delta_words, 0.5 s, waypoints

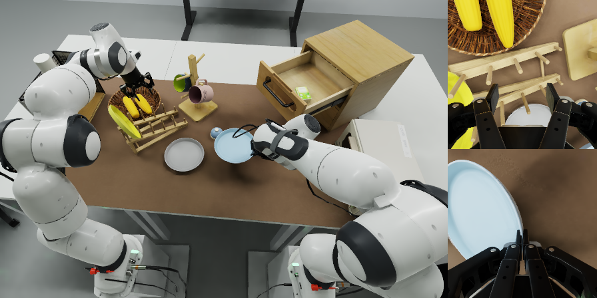R 131 889 551, -43 87 23, 75 49 -44, 4. L -357 797 803, 18 98 5, 88 -18 44, 63. Camera 998, 0 84 54, 100 0 0

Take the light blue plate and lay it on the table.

R right 70 down 32 near 9 tipright 1 close 4 L left 54 down 33 away 86 tipnear 3 ccw 7 tipleft 8 close 1
